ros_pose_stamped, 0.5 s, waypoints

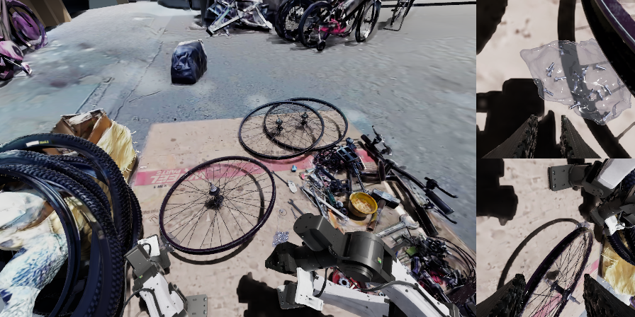R 37 -94 293, 11 65 -75, 8 75 66, 49. L 188 332 40, 61 19 -77, 30 -96 0, 21. Camera -119 8 894, 69 -5 -72, -9 -100 -2
right_pose: {position: {x: 0.0366, y: -0.0938, z: 0.2934}, orientation: {x: 0.058, y: 0.934, z: 0.350, w: 0.035}}
right_gripper: {position: 0.0493}
left_pose: {position: {x: 0.1882, y: 0.3324, z: 0.0402}, orientation: {x: -0.930, y: -0.141, z: -0.335, w: 0.049}}
left_gripper: {position: 0.0213}

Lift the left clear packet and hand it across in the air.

right_pose: {position: {x: 0.0454, y: -0.0799, z: 0.3129}, orientation: {x: 0.044, y: 0.920, z: 0.385, w: 0.057}}
right_gripper: {position: 0.0496}
left_gripper: {position: 0.0199}
